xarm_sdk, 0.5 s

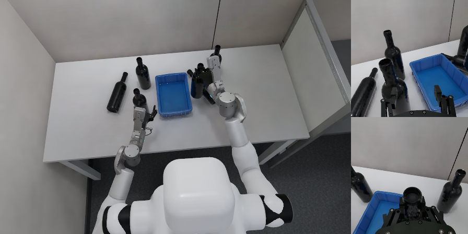R 600 -90 308, 89 28 -35, 30 -96 -1, 26. L 480 165 217, 95 -20 -24, -22 -97 -6, 66. Camera -23 44 1222, 40 -1 -91, -7 -100 -2
right.set_servo_cartesian([600.5, -90.4, 308.2, -179.0, -69.5, 16.2])
right.set_gripper_position(319)
left.set_servo_cartesian([479.6, 165.5, 217.4, -167.0, -75.7, -25.2])
left.set_gripper_position(802)

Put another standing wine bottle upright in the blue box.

right.set_servo_cartesian([652.5, -57.6, 306.9, -179.2, -69.8, 16.7])
right.set_gripper_position(0)
left.set_servo_cartesian([484.9, 187.9, 224.2, -174.2, -73.2, -15.5])
left.set_gripper_position(739)
